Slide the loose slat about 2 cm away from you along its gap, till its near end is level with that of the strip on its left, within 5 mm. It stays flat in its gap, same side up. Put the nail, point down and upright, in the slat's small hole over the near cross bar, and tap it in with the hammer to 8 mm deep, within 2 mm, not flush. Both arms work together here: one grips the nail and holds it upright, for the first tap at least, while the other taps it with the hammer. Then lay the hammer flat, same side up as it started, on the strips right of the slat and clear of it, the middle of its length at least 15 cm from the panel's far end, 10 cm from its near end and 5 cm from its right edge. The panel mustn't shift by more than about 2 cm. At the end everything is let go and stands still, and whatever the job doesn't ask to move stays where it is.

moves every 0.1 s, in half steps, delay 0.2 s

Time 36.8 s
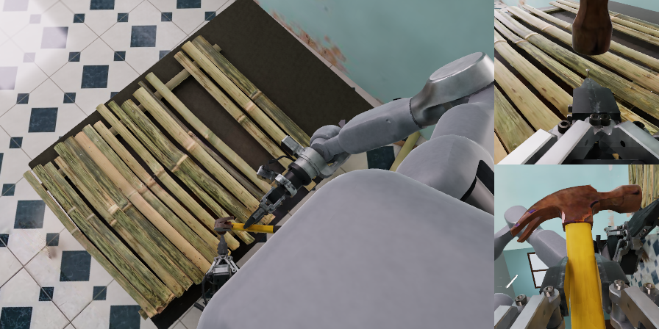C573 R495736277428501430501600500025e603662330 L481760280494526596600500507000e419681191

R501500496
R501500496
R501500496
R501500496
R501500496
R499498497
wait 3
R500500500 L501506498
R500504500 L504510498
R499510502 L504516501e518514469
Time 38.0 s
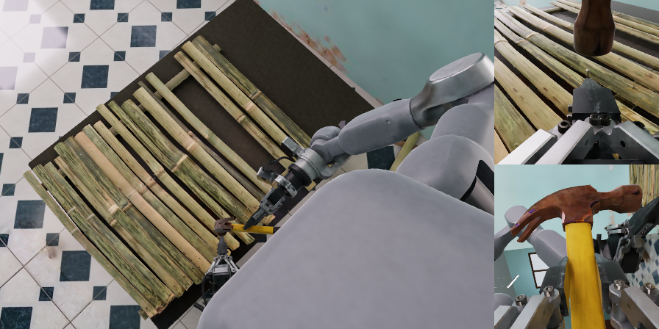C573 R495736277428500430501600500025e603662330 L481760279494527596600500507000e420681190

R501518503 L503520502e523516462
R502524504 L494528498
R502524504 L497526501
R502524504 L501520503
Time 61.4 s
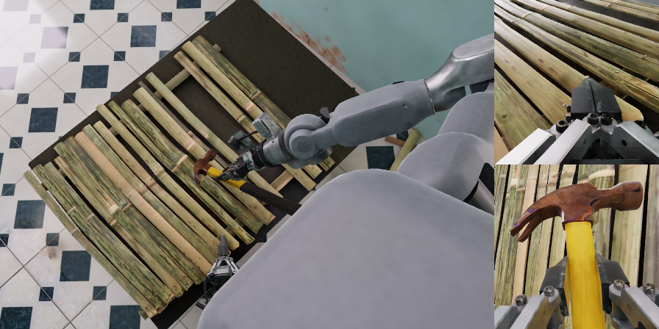C573 R477754319435576498547542578025e605654333 L481771279493526596600500507002e431687173

R457512543539510488490 L499498502
R455510547541510489490 L500498500e510502485
R461516541533508490490 Le512502482
R465518535526506493490 L503500499
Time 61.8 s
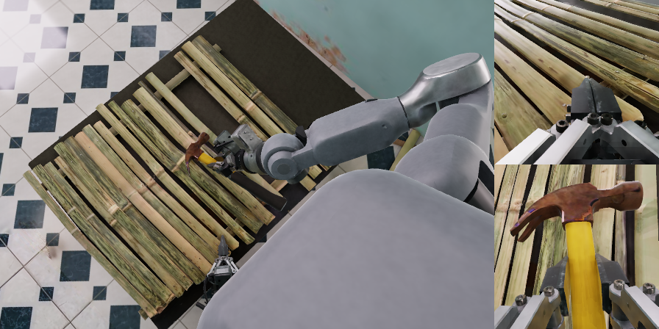C573 R471758329444579526556512582025e596666331 L481771279493526596600500507002e432687173

R473520530517504497490 L503500499
R476520525507502500490 L503498499
R485510519
R491498513e497508493
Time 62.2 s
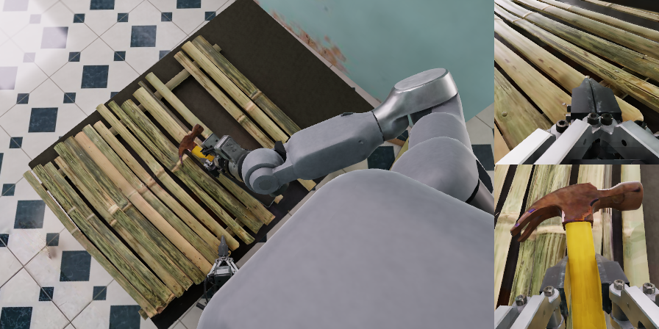C573 R467763334448578536559501581025e589674329 L481771279493527596600500507002e433687171

R491492506
R492492504
R492494504
R494492506
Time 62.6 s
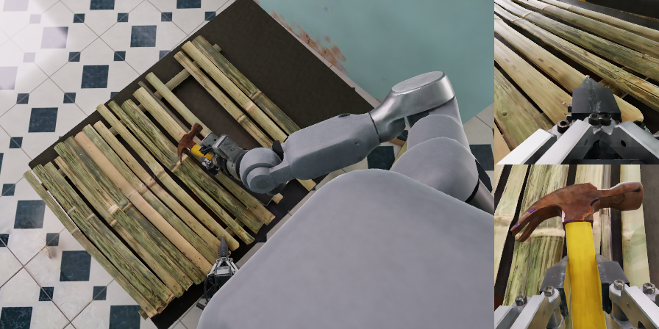C573 R466764335449577537559501581025e588675328 L481771279493527596600500507001e433687171

R494494506
R494494506
R494492506
R494492506
R494492506
R494492506
R494492506
R495494504
R496496502
R497496501
hold
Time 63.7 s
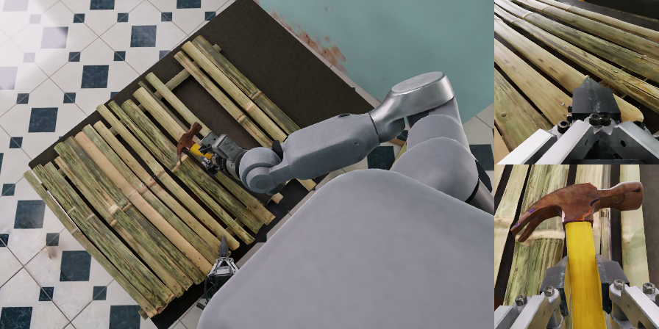C573 R466763335448577537559501581025e588675328 L481770279493527596600500507001e433687171

hold
R497512501 L501500498
R497524501
R503534499
R506536499
R506528499 L501502498
R506520499 L501500498e509502487
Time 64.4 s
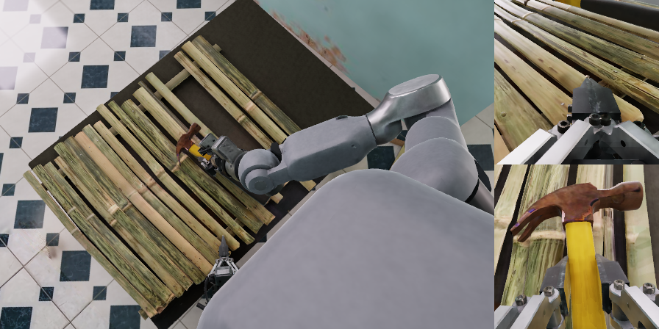C573 R465767336447576538559501581025e587677327 L481770279493526596600500507001e433687170

R504514498 L501500498e510502485
R503512499 L499502497
R504512498
R506514499
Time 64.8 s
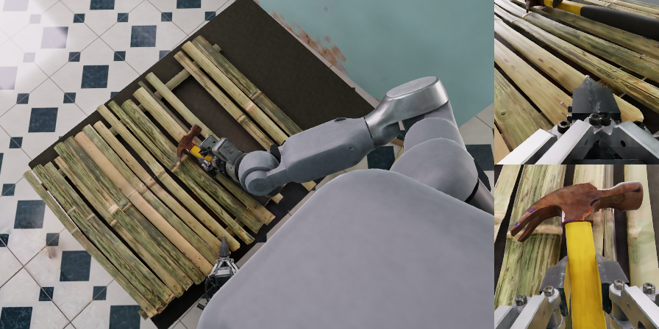C573 R465769335448576538559501581025e586677327 L482770278493526596600500507001e434687169

R504512498
R505510496
R505508496
R505508496
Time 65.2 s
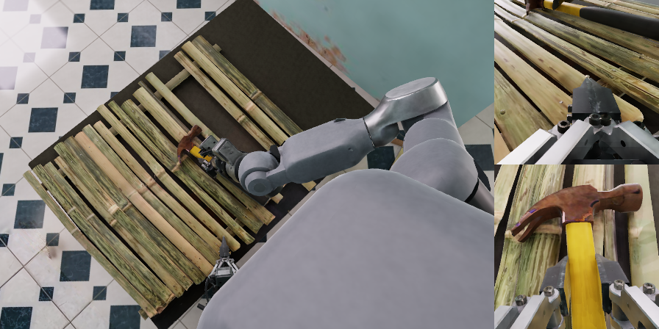C573 R465770336447576538559501581025e586678327 L482770278493526596600500507001e434687169

R505508496
R505508496
R505508496
R504506498
R504506498
R504506498
R504506498
R504506498
R504506498
R504504498499500497526 L500500500500500500516
R501502498499500497526 L500500500500500500516
R501502498500500500523 L500500500500500500512
R502500504500500500508
R510490499 L502496494
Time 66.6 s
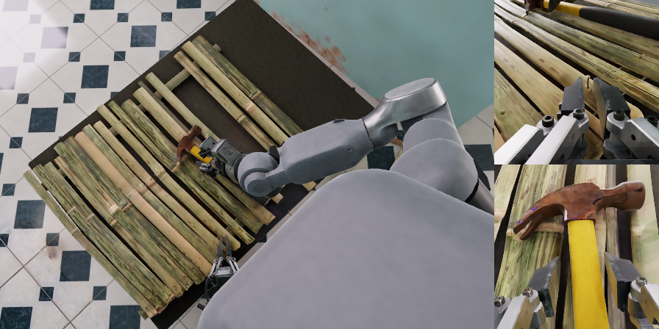C573 R464770335447576538559501581049e586678327 L482770278493526596600500507015e434687169

R518478495 L502492489
R524454485501500498510 L499482480494500498515
R530438479500500500510 L495476475487500498515
R533422476498500499536 L487458470482500498540e468450450
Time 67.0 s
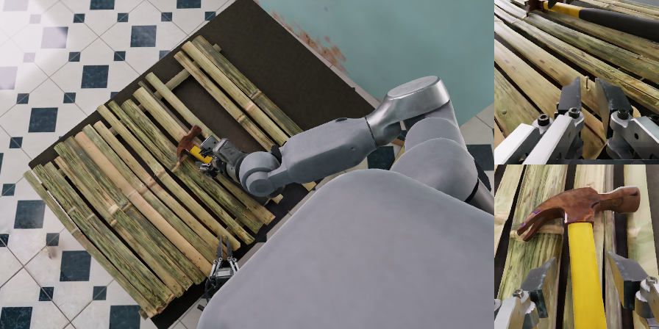C573 R467766334448576538559500580052e588676327 L482769277493528596600501507019e433684166

R534416477498500499531 L480442468482500498533e463436444
R523424479499498502522 L470440469483498496540
R521440483500498500506e530482498 L474444473486500496536
R514468493e519494493 L483464489494500498526
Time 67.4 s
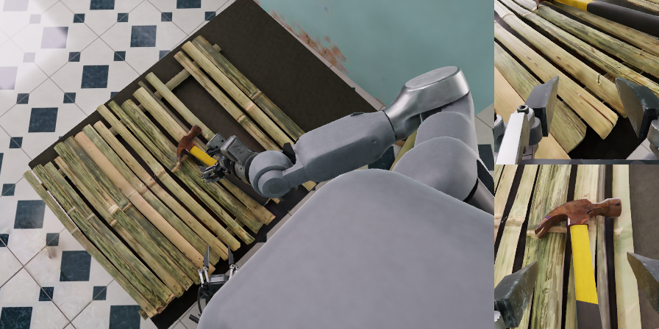C573 R472750330448576538559501581087e594671329 L477762269493542591600501507062e427675158

R508490496 L497484498499500497513
R506502502 L503496499
R504500501
R504500501
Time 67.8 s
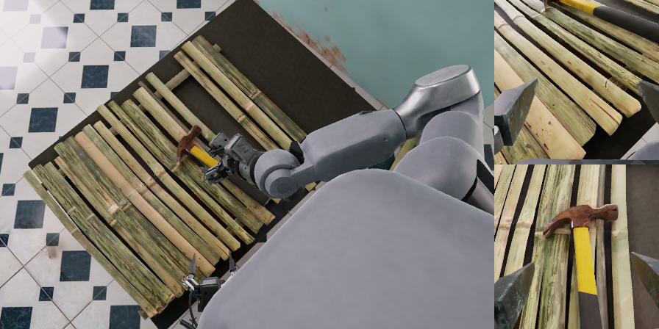C573 R473746329447576538559501581088e597669328 L475757268494544590600500507088e423669155

R504500501
R504500501
R504500501
hold
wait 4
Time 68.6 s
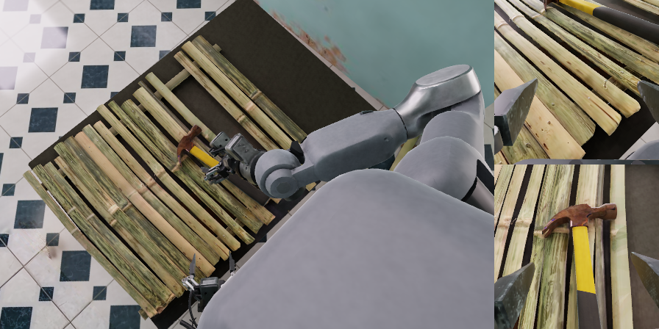C573 R474746329448577538559500581088e597669328 L475757268494544590600500507088e423669155

hold
hold
hold
hold
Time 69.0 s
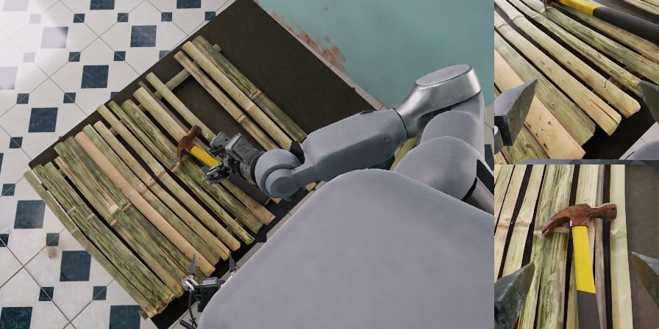C573 R474746329448577538559500581088e597669328 L475757267494544590600500507088e423669155

hold
hold
hold
hold
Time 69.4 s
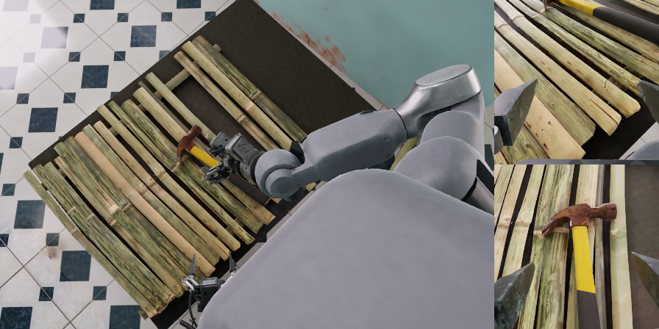C573 R474746329448577538559500581088e597669328 L475757267494544590600500507088e423669155

hold
hold
hold
hold
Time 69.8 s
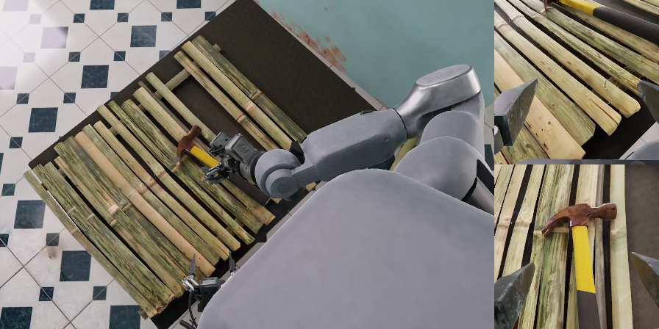C573 R474746329448577538559500581088e597669328 L475757267494544590600500507088e423669155

done
